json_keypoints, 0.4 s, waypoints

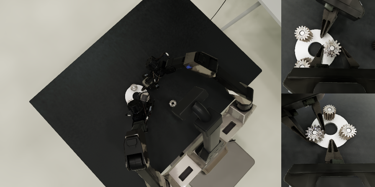R 415 35 18, -1 82 -57, 100 1 0, 0. L 370 59 28, 36 -61 -71, -86 -50 0, 50. Camera 284 153 1145, 11 -8 -99, -69 -72 -2
{"right": {"points": [416.4, -63.6, 85.7, 405.3, 35.2, 17.8, 425.3, 35.4, 17.8]}, "left": {"points": [327.4, 132.1, 112.4, 340.3, 41.2, 27.7, 400.7, 76.4, 27.9]}}

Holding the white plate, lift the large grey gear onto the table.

{"right": {"points": [414.9, -64.1, 84.9, 405.2, 33.4, 15.0, 425.1, 33.2, 14.7]}, "left": {"points": [330.7, 130.8, 141.6, 362.1, 49.6, 57.7, 387.3, 64.3, 58.0]}}
